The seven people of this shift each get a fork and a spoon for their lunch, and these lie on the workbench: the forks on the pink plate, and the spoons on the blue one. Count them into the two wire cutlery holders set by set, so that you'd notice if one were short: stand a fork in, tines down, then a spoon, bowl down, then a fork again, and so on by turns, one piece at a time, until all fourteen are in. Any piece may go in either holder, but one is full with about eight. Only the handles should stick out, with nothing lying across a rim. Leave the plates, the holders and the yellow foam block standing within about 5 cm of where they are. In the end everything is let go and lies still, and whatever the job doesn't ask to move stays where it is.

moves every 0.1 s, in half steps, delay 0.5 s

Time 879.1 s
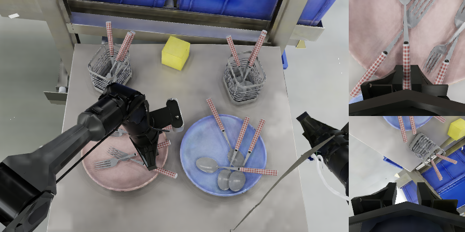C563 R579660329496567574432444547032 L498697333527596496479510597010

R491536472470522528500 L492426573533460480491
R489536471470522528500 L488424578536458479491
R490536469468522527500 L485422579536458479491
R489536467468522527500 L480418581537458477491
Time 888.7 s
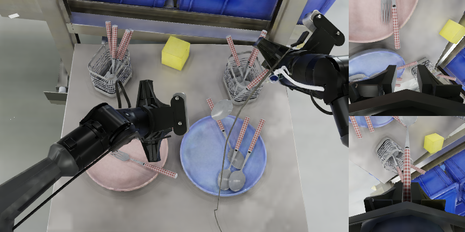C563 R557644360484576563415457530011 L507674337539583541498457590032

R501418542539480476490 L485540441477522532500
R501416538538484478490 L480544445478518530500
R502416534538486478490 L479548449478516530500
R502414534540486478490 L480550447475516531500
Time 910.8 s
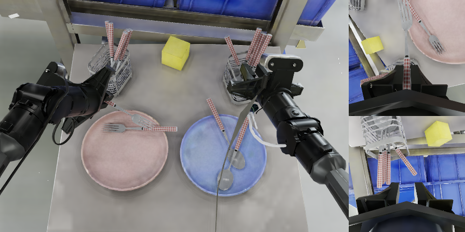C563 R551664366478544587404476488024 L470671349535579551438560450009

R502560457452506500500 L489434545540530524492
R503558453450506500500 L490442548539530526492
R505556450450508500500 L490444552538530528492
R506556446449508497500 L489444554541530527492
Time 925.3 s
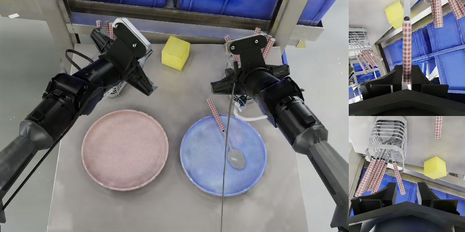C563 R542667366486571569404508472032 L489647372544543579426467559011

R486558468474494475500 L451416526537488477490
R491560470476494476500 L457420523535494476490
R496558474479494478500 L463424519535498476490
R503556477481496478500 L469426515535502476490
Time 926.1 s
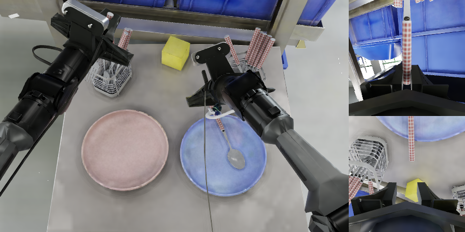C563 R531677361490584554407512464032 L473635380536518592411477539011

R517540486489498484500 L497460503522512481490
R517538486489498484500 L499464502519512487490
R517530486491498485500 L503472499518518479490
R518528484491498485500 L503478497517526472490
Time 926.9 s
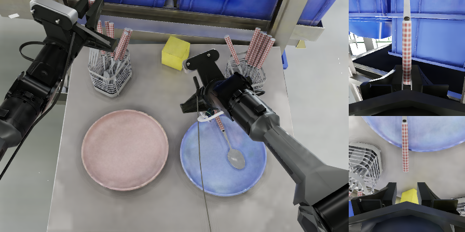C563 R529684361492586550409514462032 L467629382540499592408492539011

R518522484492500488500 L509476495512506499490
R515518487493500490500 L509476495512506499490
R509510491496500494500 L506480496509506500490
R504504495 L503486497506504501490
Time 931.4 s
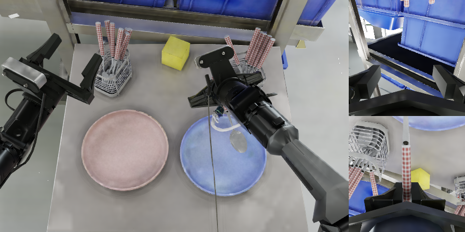C563 R532670365483570570407513465011 L459640361548486587412498548084

R494414504528494517491 L499514502
R497414503529494517491 L499506502
R499408502531494518491
R499398502535494520491
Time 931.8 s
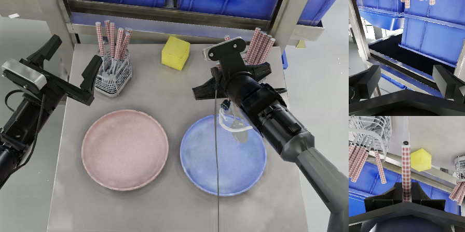C563 R533658365478558578407510466011 L459642361548487587412498548084

R503388503540494524491
R507386503542496528491
R505404502537496525491
R513416515540496529491
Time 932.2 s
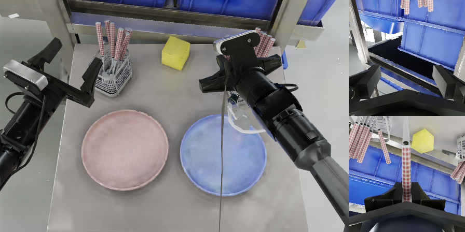C563 R535648365474549583406508466011 L459643361548489587412498548084

R523422528543498532491
R534440541547498532491
R537452545544498528491
R533468543540496522491
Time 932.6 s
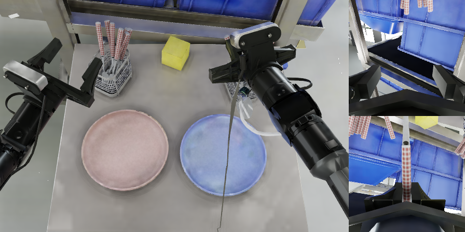C563 R538634366470530591406504467011 L459643361548489587412499548084

R519478530529496517491
R514480522527496512491
R513480515526496511491
R516480514524498511491
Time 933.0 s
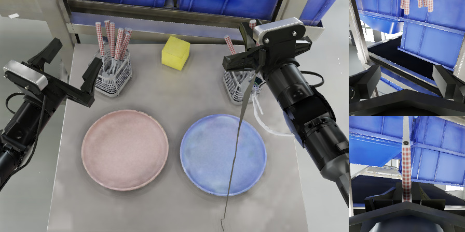C563 R546628371469508595405499469011 L459643361548489587412499548084

R515480511523498508491
R511478509521498507491
R511476509521498507491
R512476507519500506491
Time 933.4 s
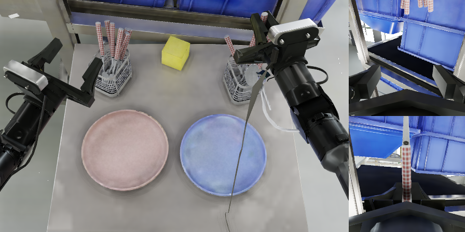C563 R549629375469500595405498469011 L459643361548489587412499548084

R512478507519500506491
R507478505517498505491
R503476503516498507491
R500474500514498508491
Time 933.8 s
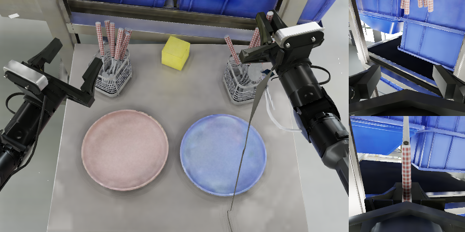C563 R552630377469495595405499469011 L459643361548489587412499548084

R498474499514498508491
R498474499512498507491
R500472500512498507491
R500476500510500507491
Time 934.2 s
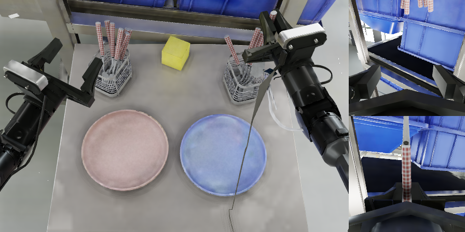C563 R554631378469492595405500469011 L459643361548489587412499548084

R502482501508500506491
R502486501505500504491
R500492500
R500496500
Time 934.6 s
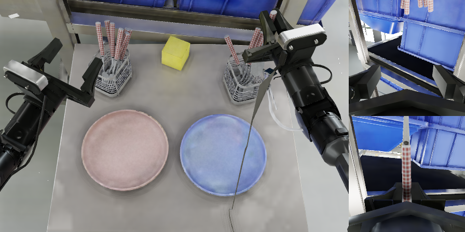C563 R554630377468489594405500468011 L459643361548489587412499548084

hold
hold
R500526500
R500556500
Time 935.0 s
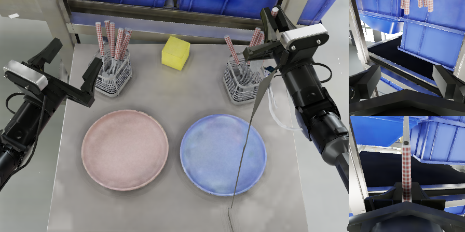C563 R554628378469486594405499468011 L459643361548489587412499548084

R498582499
R499600497
R496598494
R492594492
R491590491
R491572491
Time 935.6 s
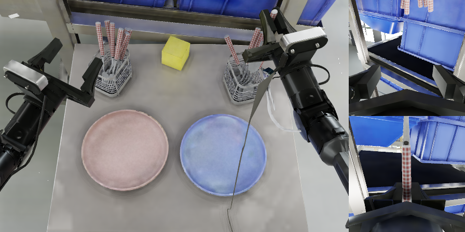C563 R554633378469485594405498468011 L459643361548489587412499548084

R491560490
R491552490
R491536490
R491524490
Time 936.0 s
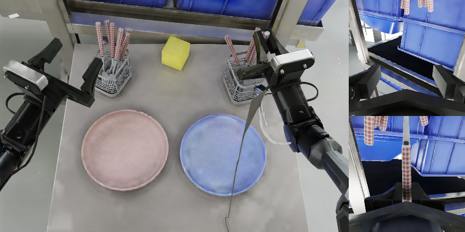C563 R554649377469486594405497469011 L459643361548489587412499548084

R491512491501500498523
R491508491501500498523
R496498479499498497517
R500490465
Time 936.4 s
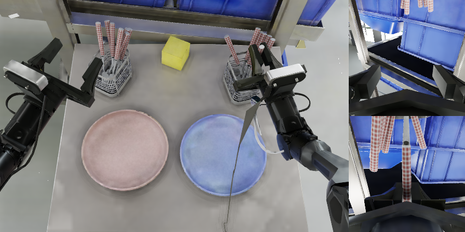C563 R554658377470486594405497469011 L459643361548489587412499548084

R506470446
R510452437
R514448425
R514452419495496496500
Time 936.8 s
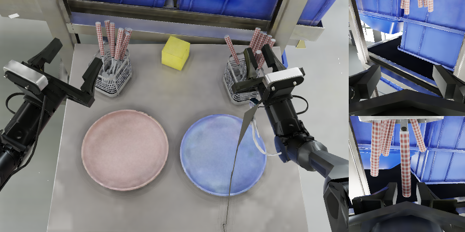C563 R554659376470484594405497470032 L459643361548489587412499548084

R510474432493498497540
R505494454493498497540
R501510472491498496538
R503516479491498496518
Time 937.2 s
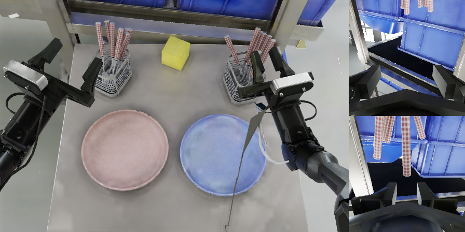C563 R557650368471482594405498470032 L459643361548489587412499548084

R502518481491498496507
R500520480491498496500
R499520482491498496500
R499522488491498496500
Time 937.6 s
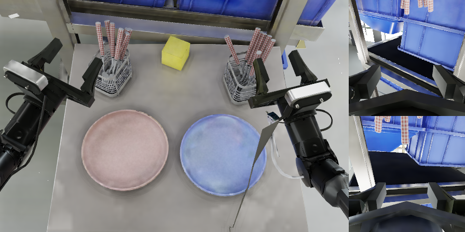C563 R559642359470481594405498470078 L459643361548489587412499548084

R498524495490498498500
R497526497490498498500
R496528498490500498500
R496526498493500497500
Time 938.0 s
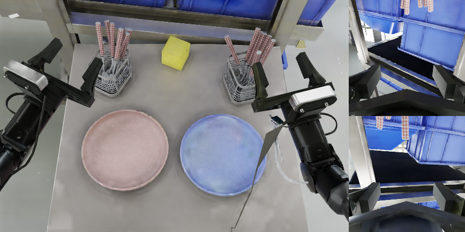C563 R560641356470482594405499469084 L459643361548489587412499548084

R496526498493500497500
R496522498493498497500
R497516501
R497510501
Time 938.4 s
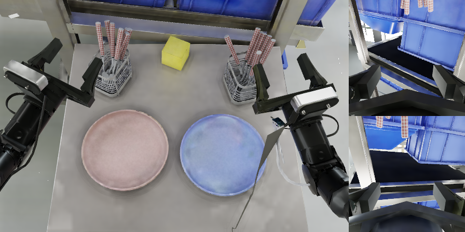C563 R560641356470482594405499469084 L459643361548489587412499548084

R500506500
hold
hold
hold
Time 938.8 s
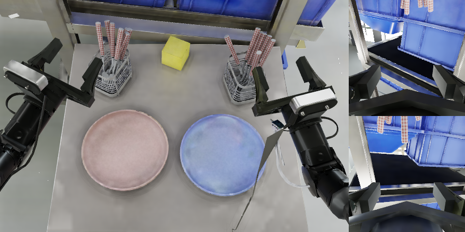C563 R559643356469485594405499469084 L459643361548489587412499548084

hold
hold
hold
hold
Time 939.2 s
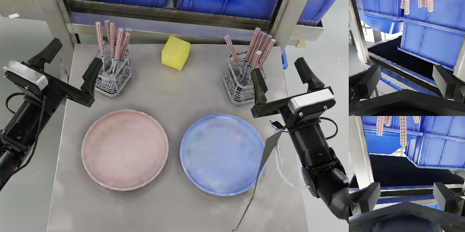C563 R559644355469486594405500468084 L459643361548489587412499548084

hold
hold
hold
hold
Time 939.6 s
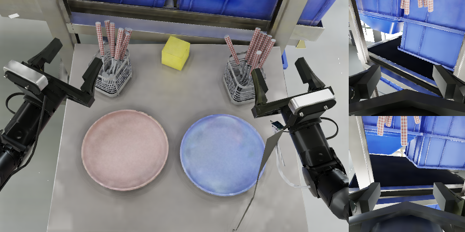C563 R559644355469486594405499468084 L459643361548489587412499548084

hold
hold
hold
hold
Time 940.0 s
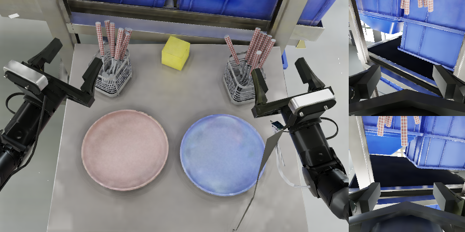C563 R559644356469486594405499468084 L459643361548489587412499548084

hold
hold
hold
hold
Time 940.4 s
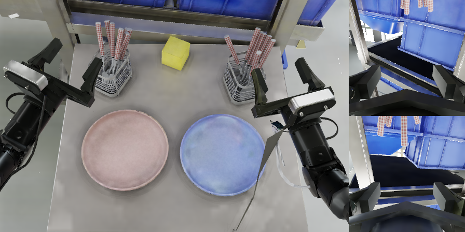C563 R559644356469486594405499468084 L459643361548489587412499548084

done
